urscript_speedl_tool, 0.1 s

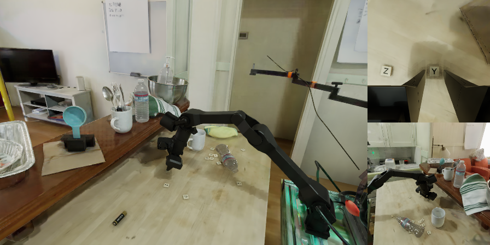R -43 506 720, -35 94 0, -2 0 100, 30. Camera 536, 2 39 92, 100 -4 0

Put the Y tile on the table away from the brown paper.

speedl(in_tool([-0.014, 0.004, 0.032, 0.00, 0.00, 0.00]), a=5)
rq_move(162)
